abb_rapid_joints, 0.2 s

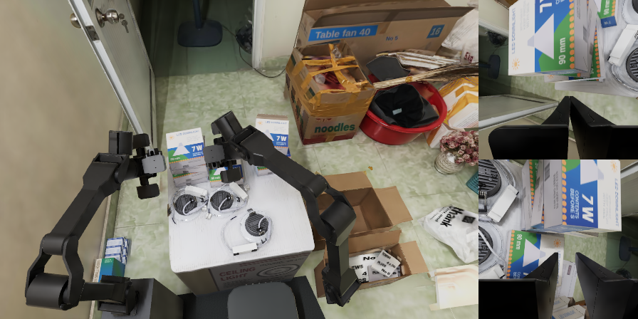R joints 39 112 100 -38 -4 -66, 404 25 179, 46 45 -76, 81 13 57, 18. L joints -9 81 65 -35 11 75, 373 221 179, 58 -28 -76, -81 -13 -57, 0. Camera -120 -27 929, 55 -2 -83, -5 -100 -1
T_ROB_R: MoveAbsJ [38.5,111.9,99.6,-37.6,-3.6,-66.3], vmax, fine, tool0;
T_ROB_R: g_MoveTo 17.7;
T_ROB_L: MoveAbsJ [-8.8,81.2,65.4,-35.0,10.9,74.9], vmax, fine, tool0;
T_ROB_L: g_MoveTo 0.0;

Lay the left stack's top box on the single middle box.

T_ROB_R: MoveAbsJ [38.6,111.9,99.4,-37.1,-3.4,-66.8], vmax, fine, tool0;
T_ROB_R: g_MoveTo 19.6;
T_ROB_L: MoveAbsJ [-8.9,81.3,65.5,-34.9,10.8,75.1], vmax, fine, tool0;
